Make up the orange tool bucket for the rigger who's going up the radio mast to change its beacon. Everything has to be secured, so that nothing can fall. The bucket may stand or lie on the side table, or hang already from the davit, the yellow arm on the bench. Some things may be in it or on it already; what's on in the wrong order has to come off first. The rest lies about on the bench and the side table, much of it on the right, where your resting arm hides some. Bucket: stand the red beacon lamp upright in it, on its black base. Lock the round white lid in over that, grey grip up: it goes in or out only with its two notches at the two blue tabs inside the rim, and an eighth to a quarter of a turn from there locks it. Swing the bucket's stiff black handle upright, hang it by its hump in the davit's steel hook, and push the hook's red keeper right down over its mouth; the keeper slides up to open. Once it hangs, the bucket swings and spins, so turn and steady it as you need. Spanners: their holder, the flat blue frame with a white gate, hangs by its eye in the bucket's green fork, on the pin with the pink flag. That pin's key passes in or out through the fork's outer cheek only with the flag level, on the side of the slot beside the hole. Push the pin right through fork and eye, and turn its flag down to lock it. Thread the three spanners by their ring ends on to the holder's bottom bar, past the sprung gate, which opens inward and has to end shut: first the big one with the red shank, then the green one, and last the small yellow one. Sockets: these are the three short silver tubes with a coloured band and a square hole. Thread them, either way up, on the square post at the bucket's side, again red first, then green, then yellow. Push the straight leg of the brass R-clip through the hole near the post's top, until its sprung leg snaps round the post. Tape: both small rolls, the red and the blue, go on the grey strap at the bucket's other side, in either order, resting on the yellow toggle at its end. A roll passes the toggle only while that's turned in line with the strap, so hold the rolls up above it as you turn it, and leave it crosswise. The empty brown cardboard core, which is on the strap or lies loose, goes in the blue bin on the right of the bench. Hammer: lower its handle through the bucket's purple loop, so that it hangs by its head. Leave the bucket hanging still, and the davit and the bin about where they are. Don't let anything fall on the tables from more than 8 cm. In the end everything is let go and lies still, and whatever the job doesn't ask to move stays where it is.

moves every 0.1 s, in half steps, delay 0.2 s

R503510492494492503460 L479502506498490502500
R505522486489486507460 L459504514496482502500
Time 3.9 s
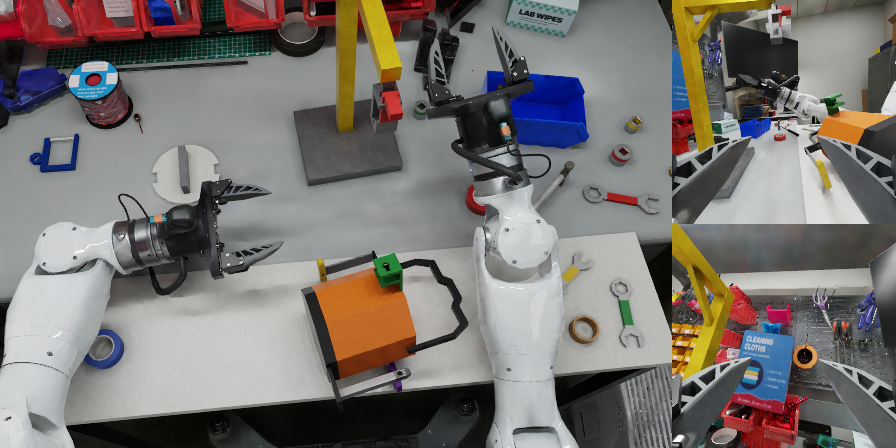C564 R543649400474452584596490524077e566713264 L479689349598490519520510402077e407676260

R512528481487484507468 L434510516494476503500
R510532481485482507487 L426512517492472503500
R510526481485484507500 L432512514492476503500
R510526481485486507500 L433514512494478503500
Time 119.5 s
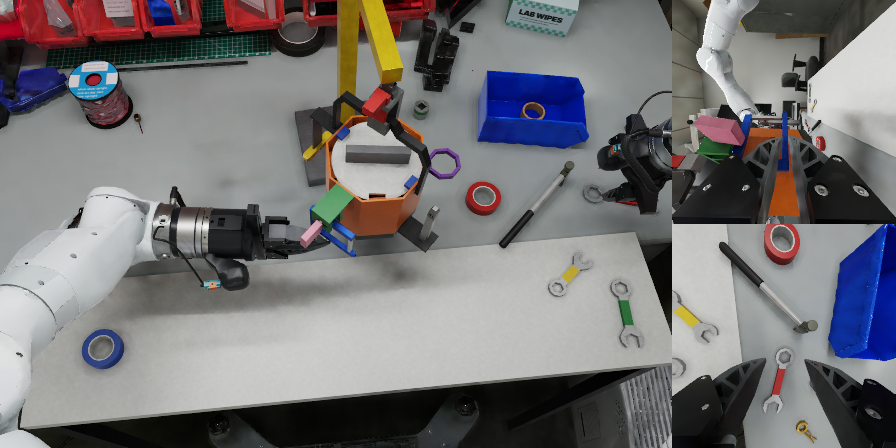C564 R608704372489597522501478598043e592609286 L498681337600501497499600502007e412637273

R537512513491518491500
R521508508495510493500
R515504507497506494500
R516504505494508495500
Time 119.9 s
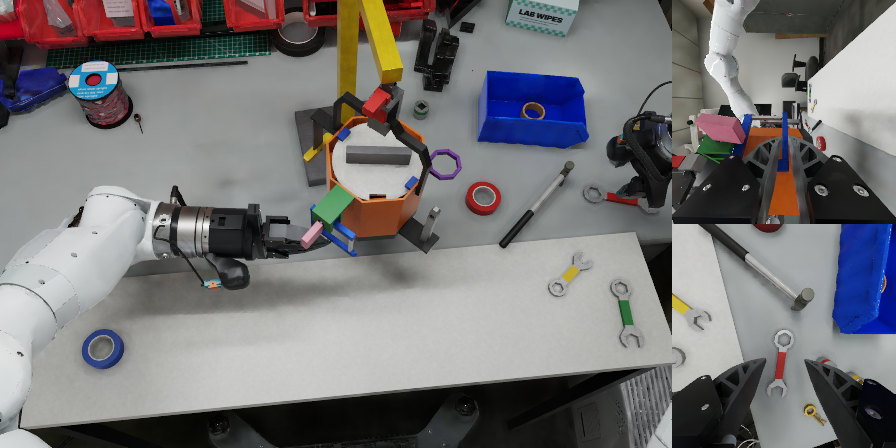C564 R615706374496599517511484598043e592615290 L498681337600501497499600502007e412636273

R516504505494508495500
R516506505496508496500
R512504505498506496500
R510504505496506496500
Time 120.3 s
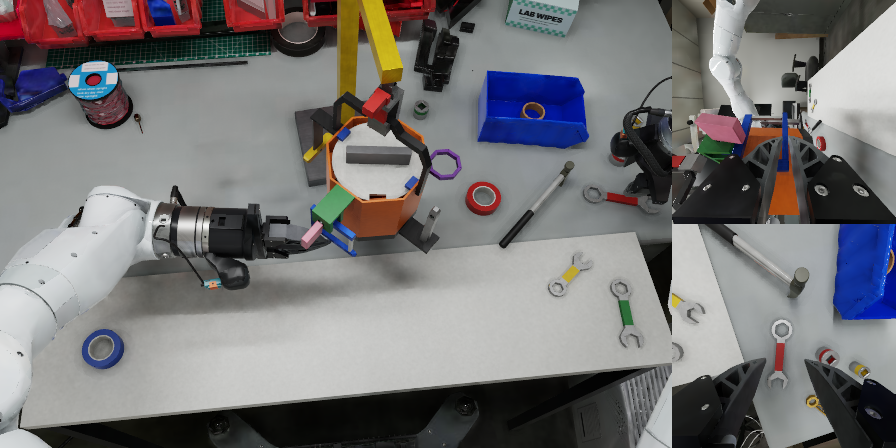C564 R620707375501599513517487598043e591620293 L498681337600501497499600502007e412636273

R512504505496506496500 Le506490505
R510504505498504498500 Le506490505
hold
hold
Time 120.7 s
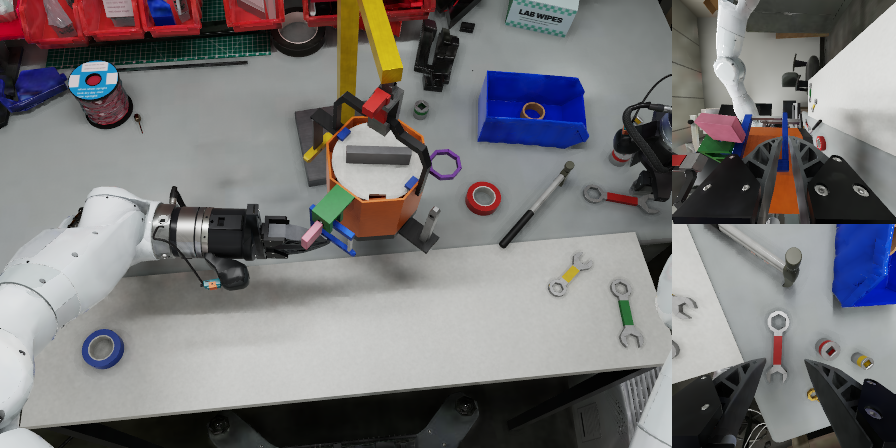C564 R622707375504599511520488597043e591623295 L498681337600501497499600502007e412636274

hold
hold
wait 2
R500500500500500500481 L500500500500500500518
R500500500500500500481 L500500500500500500518
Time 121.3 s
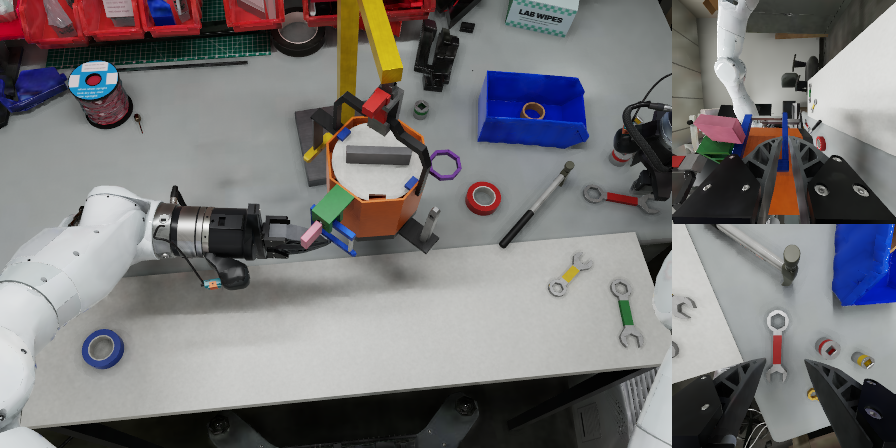C564 R622707375504599511521489597043e591624295 L498681337600501497499600502007e413635274

R500500500500500500490 L500500500500500500513
hold
hold
hold
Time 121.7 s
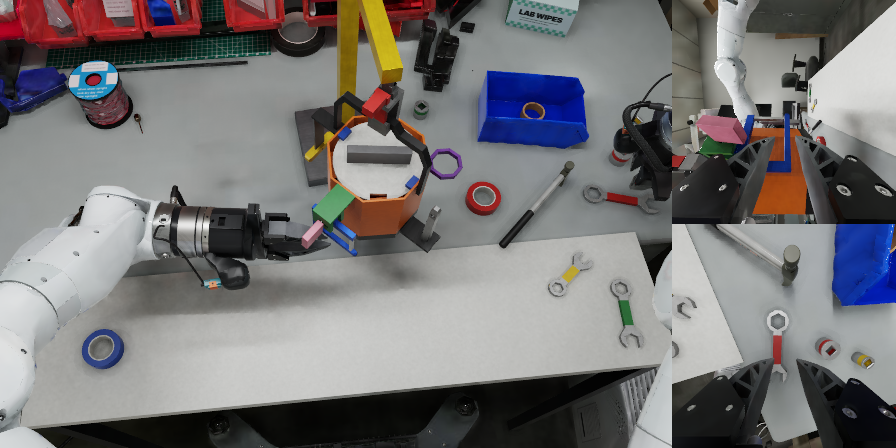C564 R622707375504599511521489597025e591624295 L498681337600501497499600502024e413635274

hold
R498530496 L490500497
R499560490 L480500494
R500560482 L478502496
R501550488 L457502490
R501546494 L437502482
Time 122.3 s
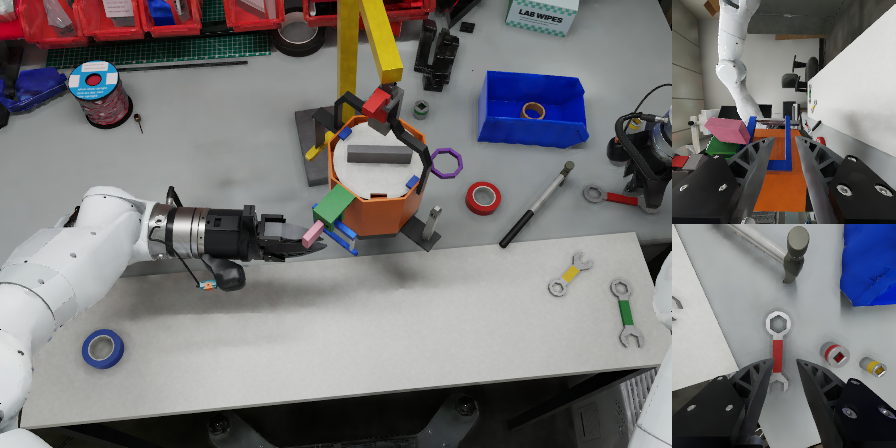C564 R621716374504599512521488597025e591625295 L495681336600501496499600502024e411636272

R501532494 L451502492
R500514496 L473508492499488494500
L484516482497478490500
L500520482489472485500
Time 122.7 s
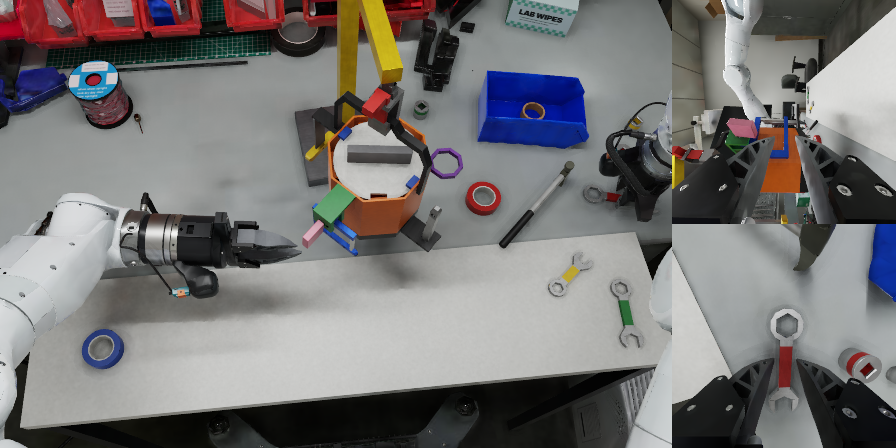C564 R621721374504599511521488597025e591626296 L488681334600499499501600503024e407637268

L517512487486470481500
L523508488480472482500
L519502490475476484500
L517494493473478484500
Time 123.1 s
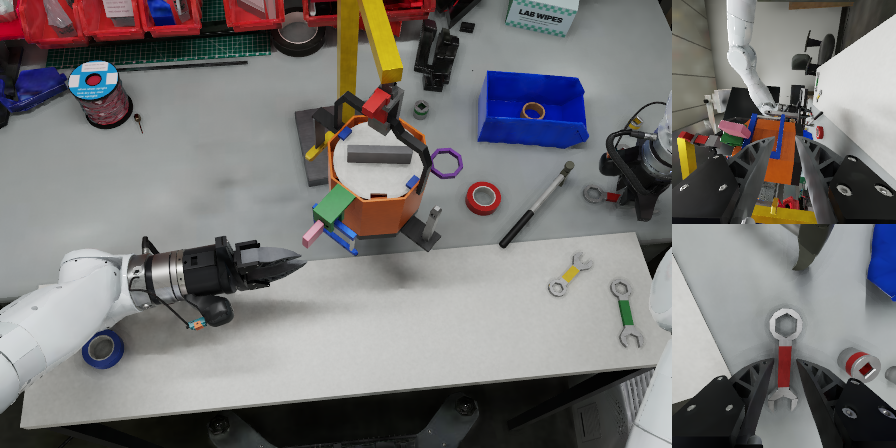C564 R622721374504599511521488597025e591626296 L490685332597490521512599494024e402638259

L515494493471480485500
L511492493471484485500
L509488493471484485500
L507490495469486485500e485502461
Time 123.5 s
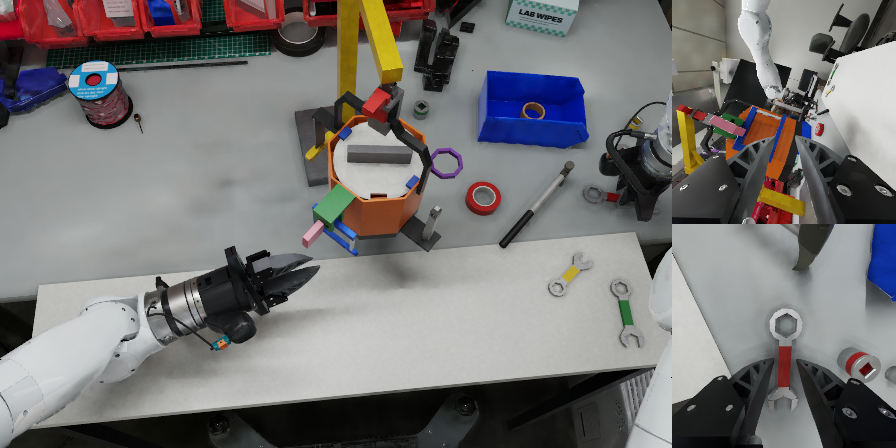C564 R622721374504599511521488597025e591626296 L493685331592485537525594476024e398638252

L505486494467488483500
L500488496468490481500
L501488494470492481500
L500490496469494483500
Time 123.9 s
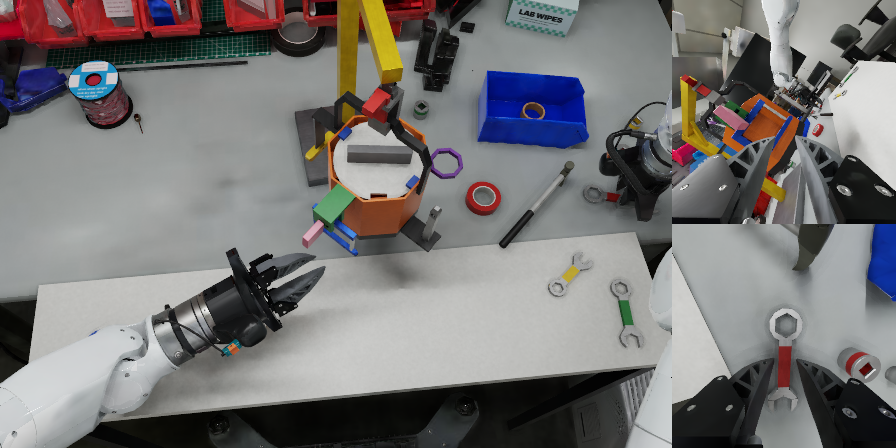C564 R622721374504599511521488597025e591626296 L494683331586486550538582457024e396637246

L500490496470496481500
L500488500470496479500
L500490498470498479500e494502479
L500488496470500479500e494506477
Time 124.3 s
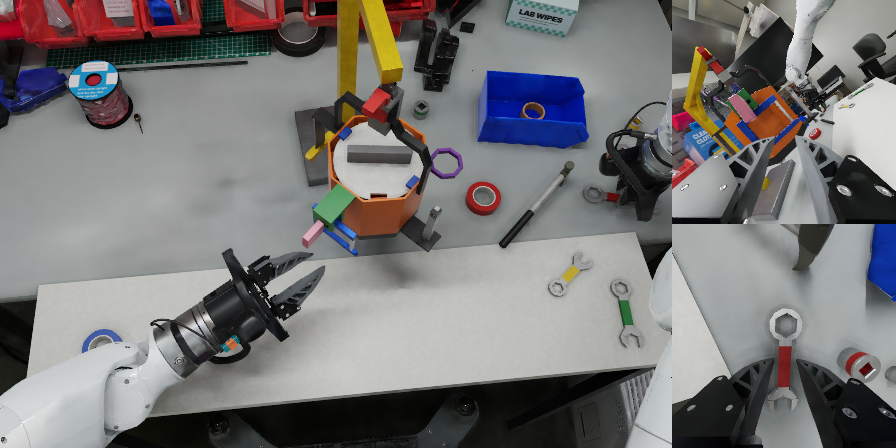C564 R622721374504599511521488597025e591626296 L494682331581487557552561440024e395636243

L494486499470498475500
L496486500472500475500
L498490496474502478500
L493490489474502478500e489522465
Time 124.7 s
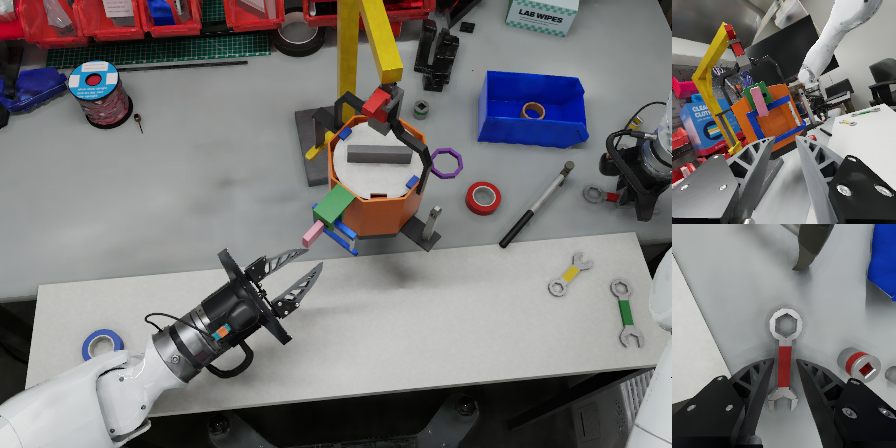C564 R622721374504599511521488597025e591626296 L492680331578486561561539431024e395636240

L489490485474500476500e481542438
L475478486475494470500
L476480482476496472500
L485472493490498481500e494524455
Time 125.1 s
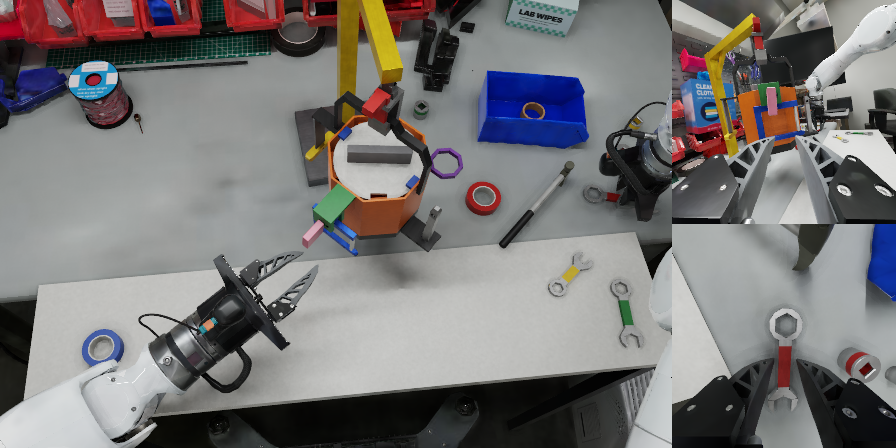C564 R622721374504599511521488597025e591626296 L489681328575487565566508425024e393640233

L503474506499500492500e494550457
L511476513501498492500
L511484509499498492500
L507492507495498490500
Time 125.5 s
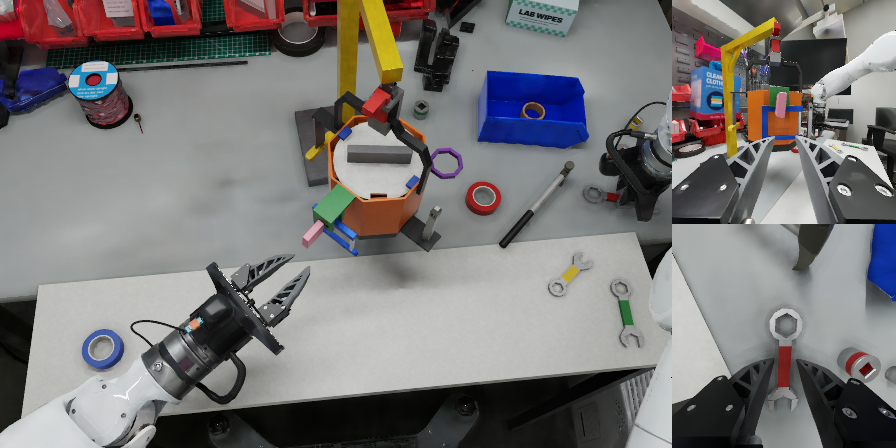C564 R622721374504599511521488597025e591626296 L490677329575486565566503425024e393648225

L507474511501498490500
L509476509501500492500
L511486507499500494500
L508488505
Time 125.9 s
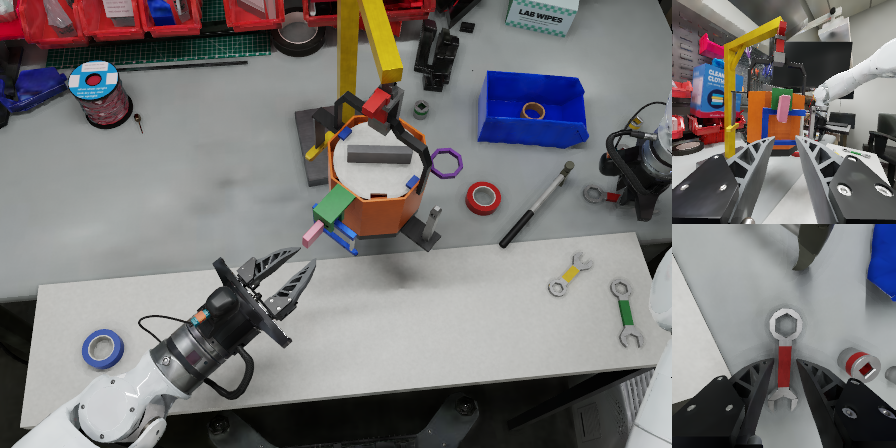C564 R622721374504599511521488597025e591626296 L491677330573485566567497426024e394660219

L504490502
L502496500
hold
hold
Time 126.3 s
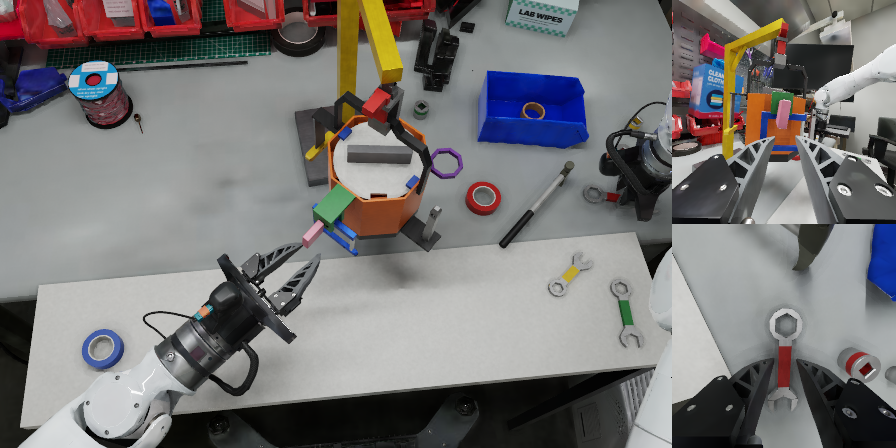C564 R622721374504599511521488597025e591626296 L492676331573484567567496426024e394664218

hold
L500498498500502500540
L500498498500502500540
L500500500500500500537
L500502500500500500518
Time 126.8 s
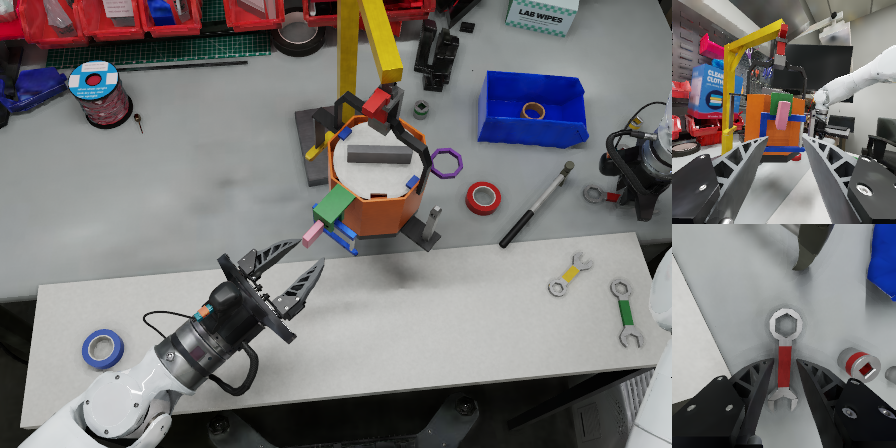C564 R622721374504599511521488597025e591626296 L492675331573484566567496425058e394664218

L500500500500500500507
hold
hold
hold
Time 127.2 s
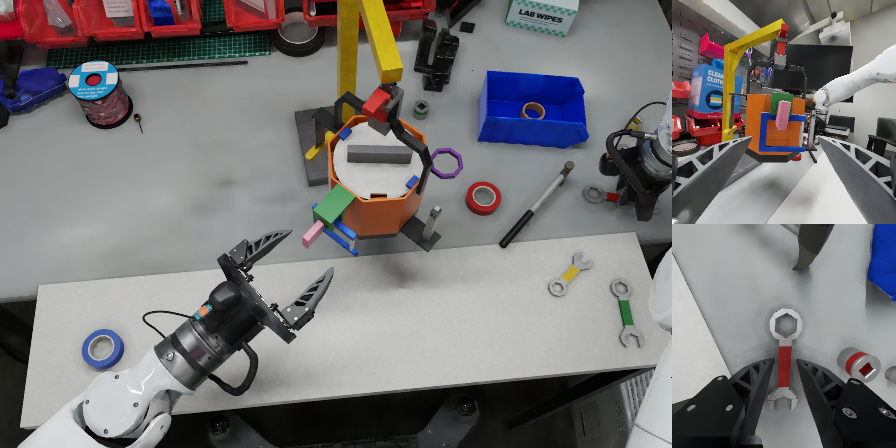C564 R622721374504599511521488597025e591626296 L492675331573484566567496426076e395666218

L507498507502500500500
R500504498 L515498513504500500500
R500504498 L522486524508500499500
R500504500 L528482529510500499500
R500504498 L529476531510500497500
R498504498 L528478529508500497500
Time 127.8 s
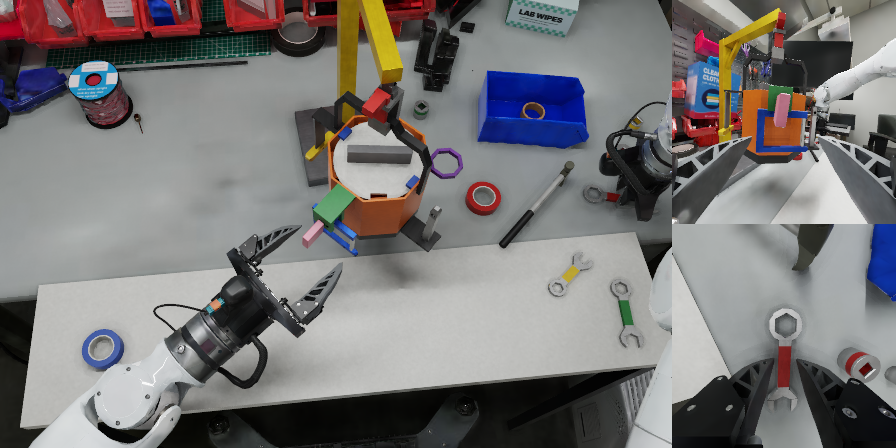C564 R622721374504599511521488597025e591626296 L497676334574484566566499425076e398675220

R498504498 L516482520506500497500
R498504498 L513486517506500499500
R498504498 L515494515
R498504498 L517492514504502498500
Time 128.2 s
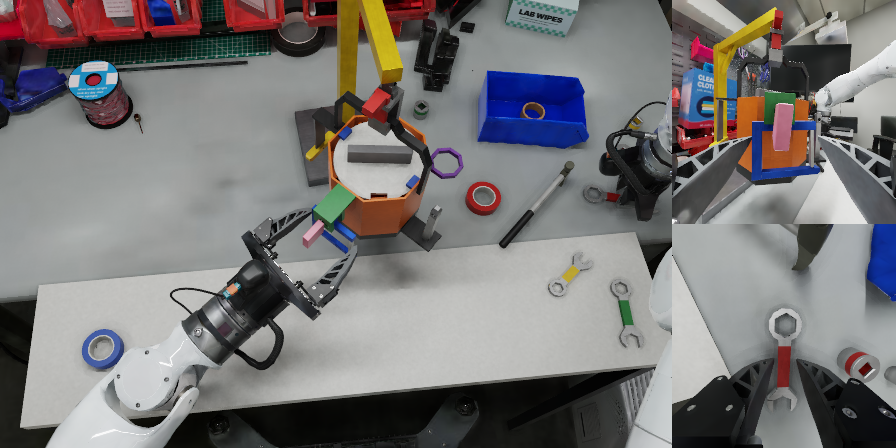C564 R622721374504599511521488597025e591626296 L501674339573480565566502425076e402684224

R498504498 L513492511
R498504498 L507494509
R498504498 L499496508502500500500
R498504498 L493498507
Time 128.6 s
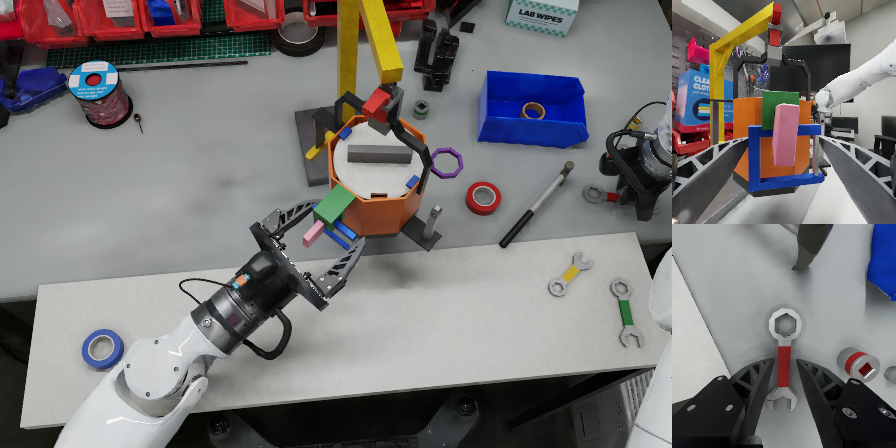C564 R622721374504599511521488597025e591626296 L503673341574479564566503425076e404687227

R498504498 L491500509
R498504498 L491498507
R498504498 L495498506
R498504498 Le506508501
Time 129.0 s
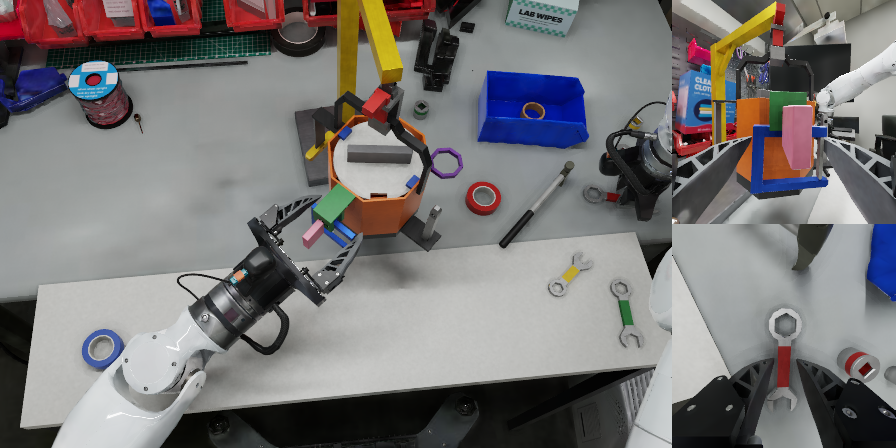C564 R622721374504599511521488597025e591626296 L502673343574479564566503425076e404688227

R498504498
R498504498
R498504498
R498504498
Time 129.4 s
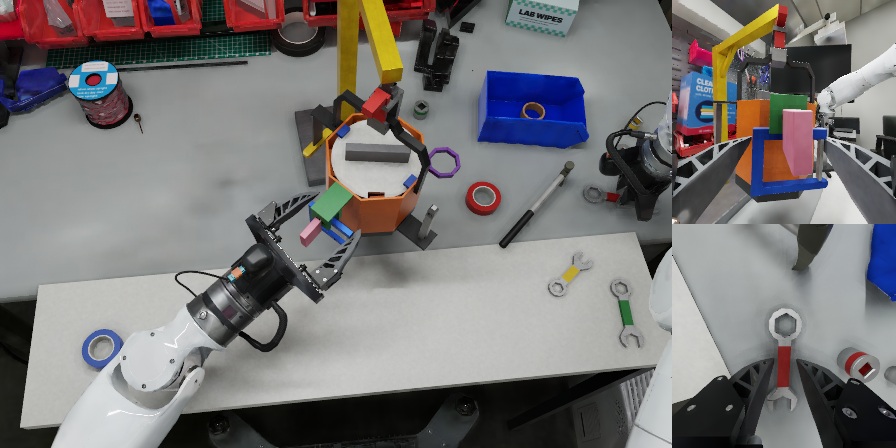C564 R622721374504599511521488597025e591626296 L501673343574478564566503425076e404688227

R498504498
R498504498
R498504498
R498504498
R498504498
R498504498
R498504498
R498504498500502500475 L500500500500500500471
R498504498500502500475 L500500500500500500471
R498500496500500500487 L500500500500500500484
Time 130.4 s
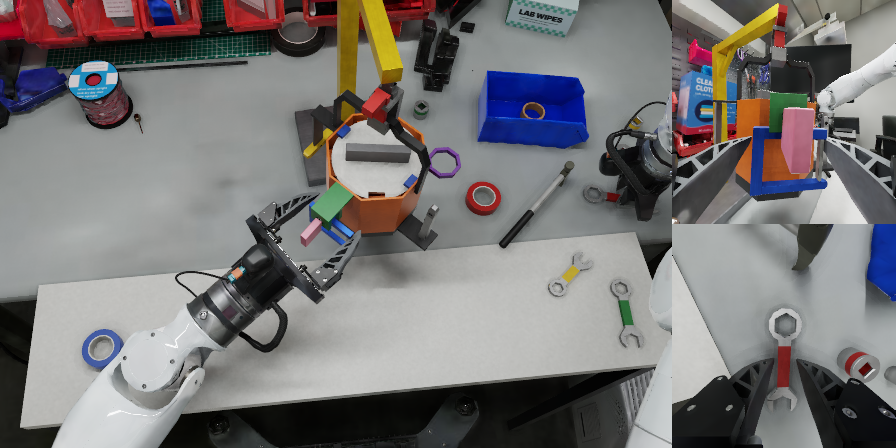C564 R621721374504599511521488597014e591626296 L501673343574479564566503425057e405689227

R500500498500500500487
R500498498498500500487
hold
hold
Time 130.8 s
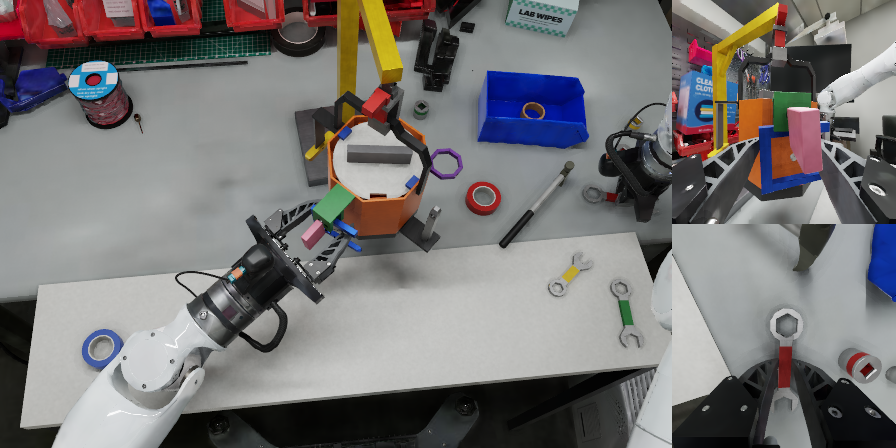C564 R621721373504599511521489597014e591625295 L501673343574479564566503425048e405689227

R500474500
R498450500
R478440496505498507490
R459442486509496513490
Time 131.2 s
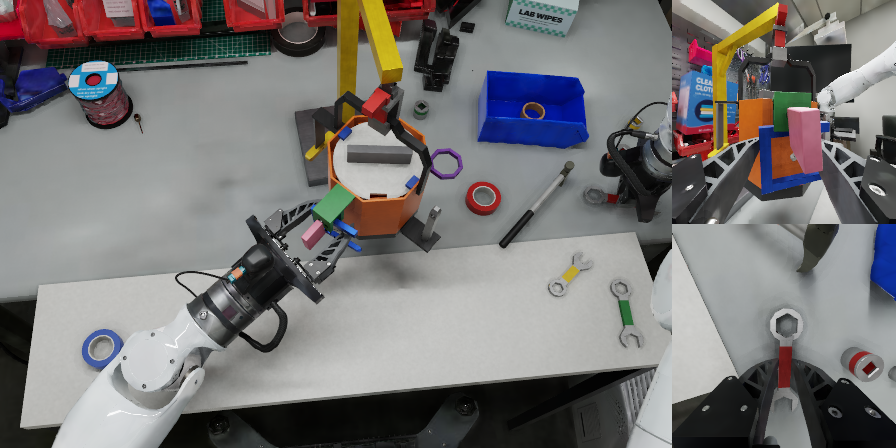C564 R621718372503599510521490597014e591623294 L501673343574479564566503425048e405689227

R450448477509496517490
R446456479508496519490
R438466478506494521490
R432470480506494521490e526464458
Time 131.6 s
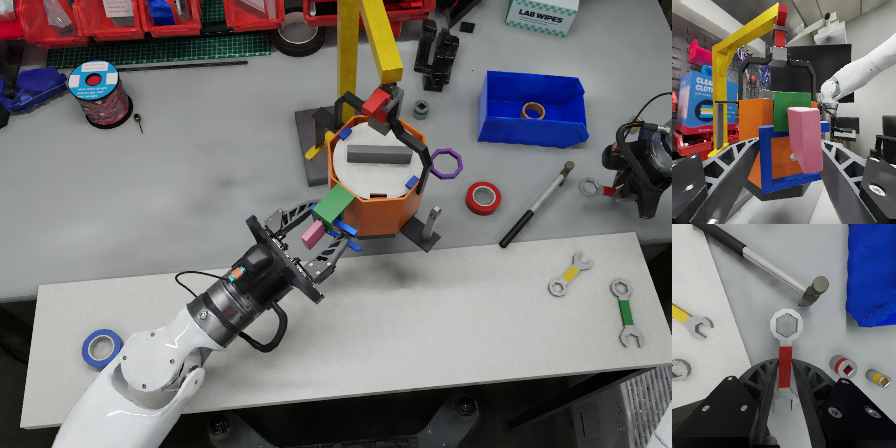C564 R610708369490598516520487597014e593612287 L501673343574479564566503425048e405689227

R453478488505498512490e521478470
R449478487505496514490
R439478481504494518490
R430476476504494522490
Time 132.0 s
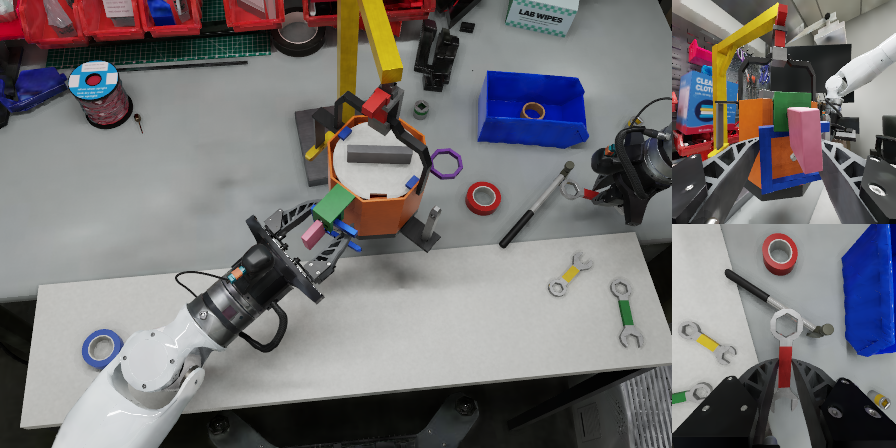C564 R601704365481597518519486597014e596606281 L501673343574479564566503425048e405689227

R453482484503496514490
R456486480503494514490
R442486473504494518490
R433484468504494522490
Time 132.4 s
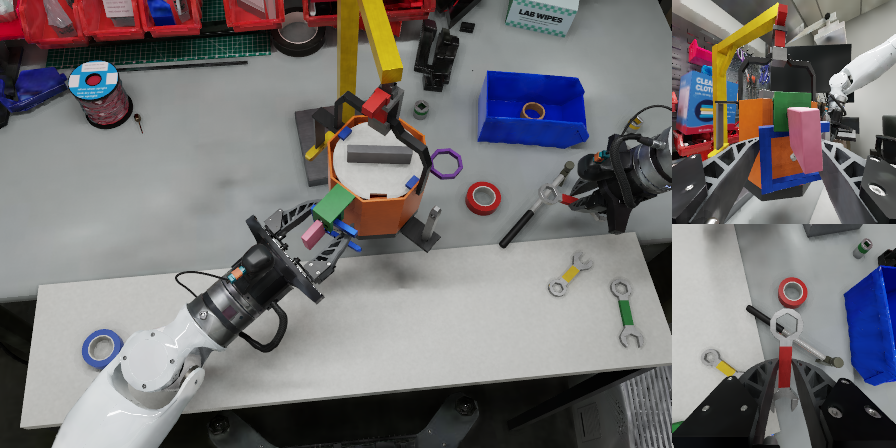C564 R590702361468593518517487598014e599603276 L501673343574479564566503425048e405689227

R454486480503494514490e526498474
R456488478503494514490e528502474
R440484471504494520490
R433484464504492522490
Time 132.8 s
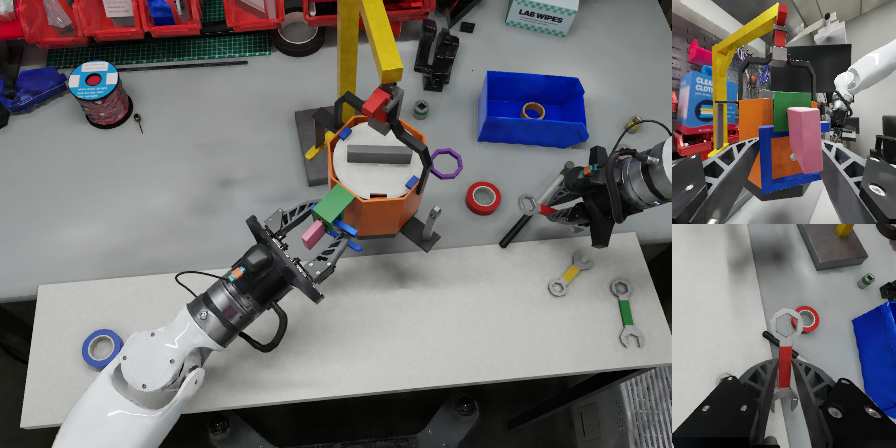C564 R579700356456588518514487598013e604602271 L501673343574479564566503425048e405689227

R456486476503494514490
R458488474503494516490
R445486467504494520490
R437486460504492522490
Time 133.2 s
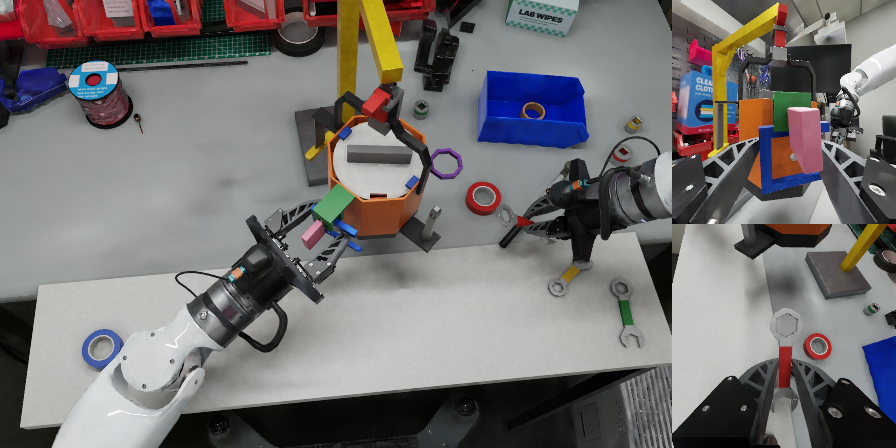C564 R568698350444581518512486598013e608603266 L501673343574479564566503425048e405689227

R458488474503494514490e524512478
R460490472503496516490e528516478
R445484467506494523490
R437484458504492524490
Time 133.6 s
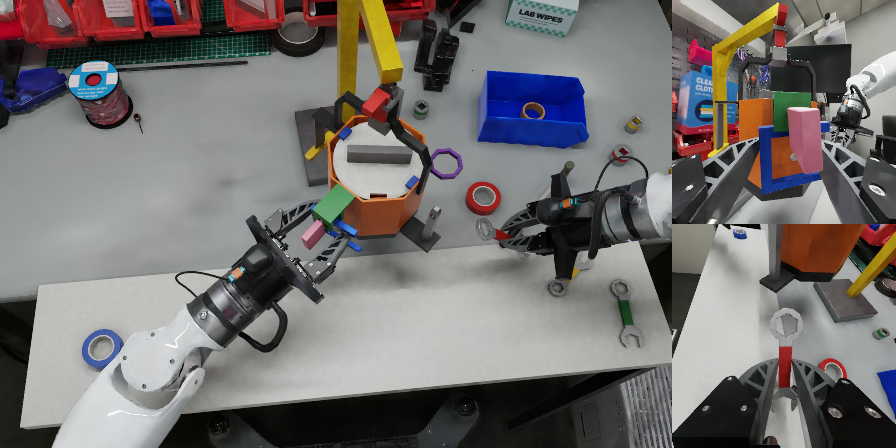C564 R558696343433572517510485598013e613605262 L501673343574479564566503425048e405689227

R462490473503494514490
R462490473503496514490
R449486465504496520490
R440486456504492524490
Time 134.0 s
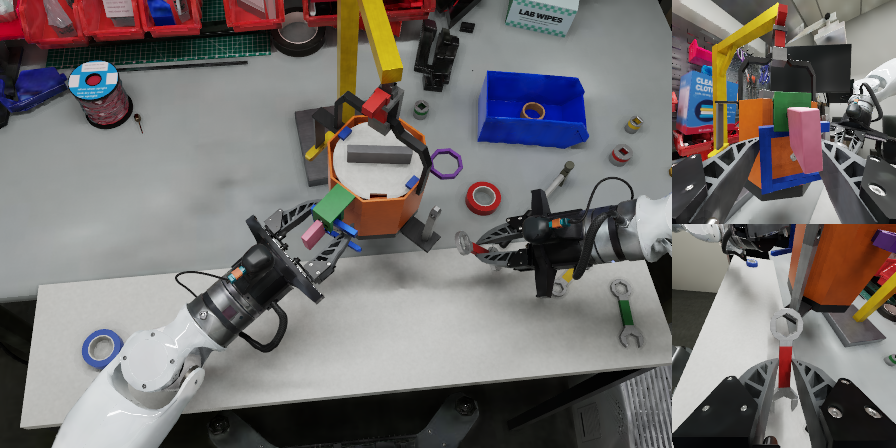C564 R547693336422560516507484598013e618609259 L501673343574479564566503425048e405689227

R437484462504494524490
R435482468504498526490
R435480468504498526490e525536492
R432486474503502528490e524544498
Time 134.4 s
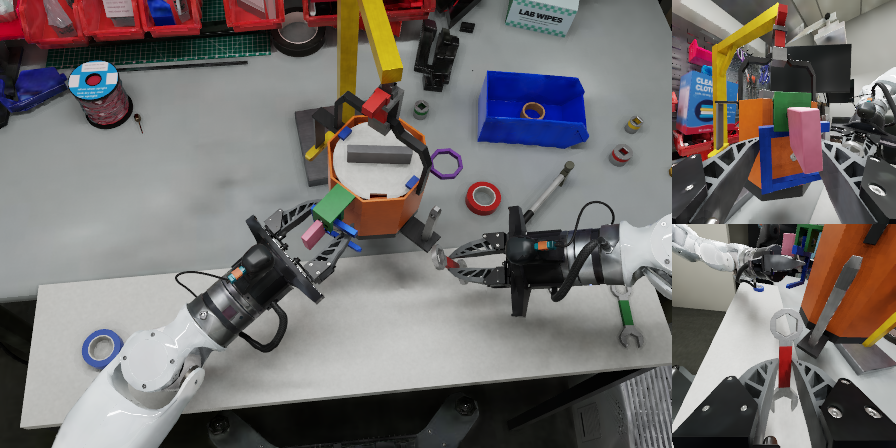C564 R534690329412545515508482598013e622614257 L501673343574479564566503425048e405689227

R428488479505506531490
R447496481502504522490
R455504486500510522490
R452510494502520526490
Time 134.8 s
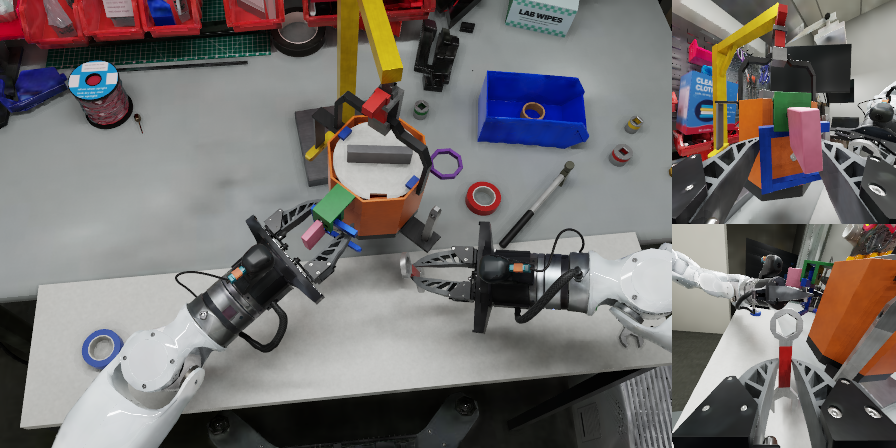C564 R523688326406529519514481597013e625622257 L501673343574479564566503425048e405689227

R455516486497524530490
R465518489495524530490
R476518494494526526490
R484518499492528523490
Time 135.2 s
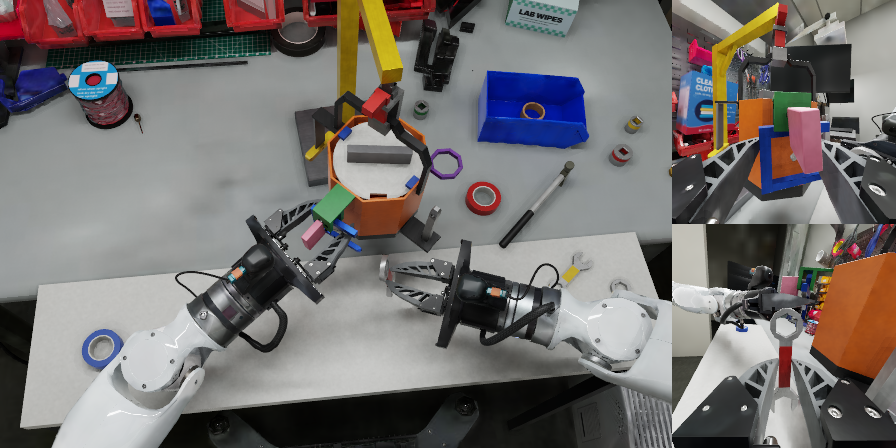C564 R515690326407510536535485593013e627631260 L501673343574479564566503425048e405689227

R482510502492518517490e498540518
R480508502495508508490e496526518
R483500509500506504490
R483500507500504504490
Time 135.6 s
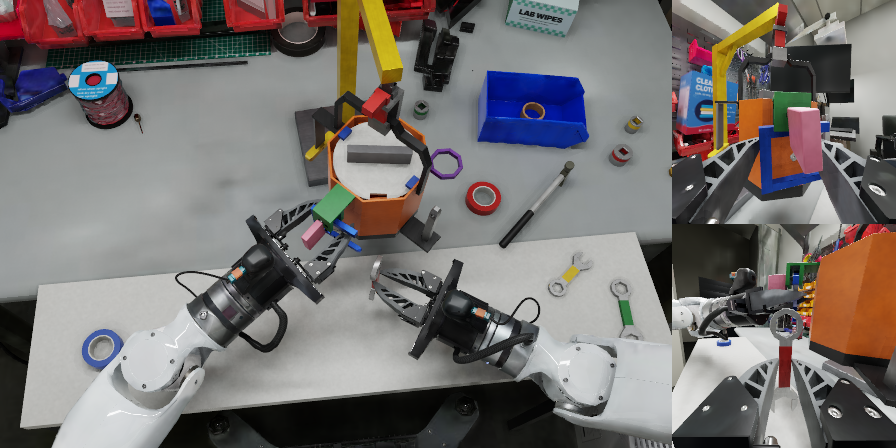C564 R513692328413501550549493587013e627638264 L501673343574479564566503425048e405689227

R486500505500504502490
R487500507500504502490e495512512
R485498507500504504490
R490498505
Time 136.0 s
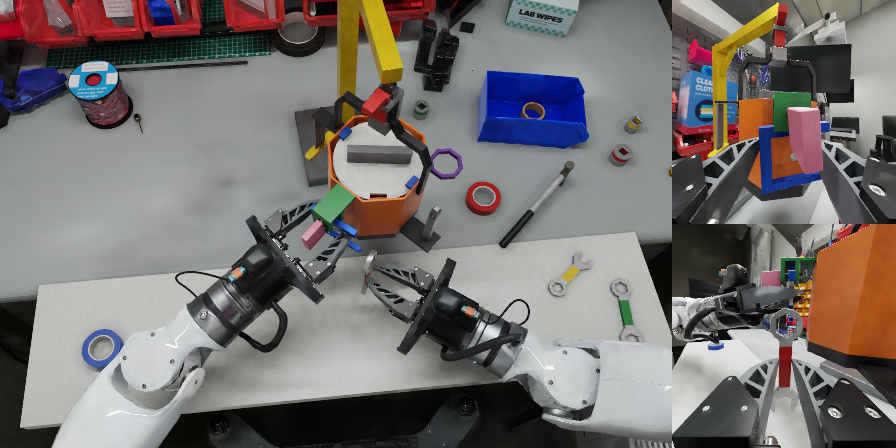C564 R510693330415500553553494585013e626640268 L501673343574479564566503425048e405689227

R494500499
hold
hold
hold
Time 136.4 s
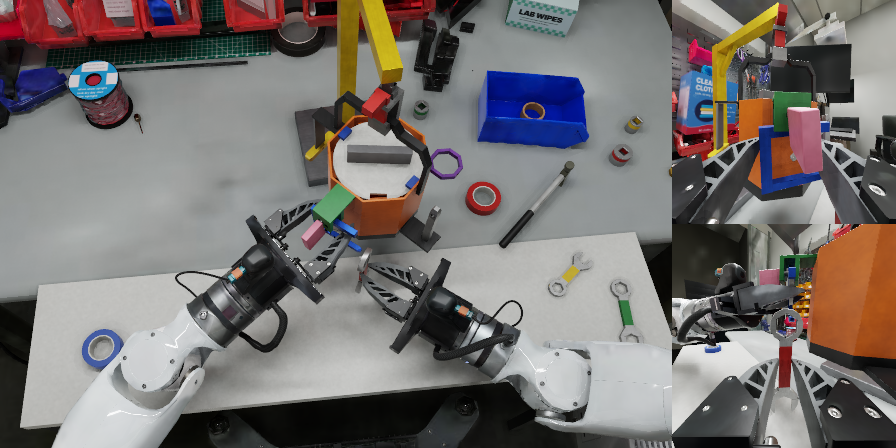C564 R509693330416499554554495584013e625641269 L501673343574479564566503425048e405689227

hold
R501494506503508494490
R503490512503514490490
R489486511503512494490
R479490514502510498490
R464500517500512500490
